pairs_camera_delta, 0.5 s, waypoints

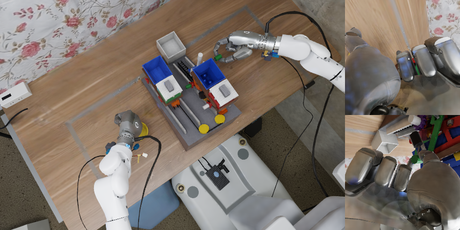R 178 -221 1081, -61 52 60, 52 83 -20, 15, tips -57 -149 234, -55 -172 234, -29 -143 139, -8 -143 134, 11 -149 126. L -201 41 1099, -66 -10 74, 37 -90 21, 88, tips -77 118 220, -79 224 220, -33 153 124, -12 156 120, 8 161 112. Camera 1205, 0 -24 -97

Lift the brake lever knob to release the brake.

R: position x=+33 y=+48 z=-30 rotation rx=-0.5 ry=-0.7 rz=-0.5 grip=-15 thumb thumb_x=+0 thumb_y=+0 thumb_z=+0 index index_x=+0 index_y=+0 index_z=+0 | L: position x=+0 y=+0 z=+0 rotation rx=-0.1 ry=+0.3 rz=+0.3 grip=+2 thumb thumb_x=+0 thumb_y=+0 thumb_z=+0 index index_x=+0 index_y=+0 index_z=+0 middle middle_x=+0 middle_y=+0 middle_z=+0
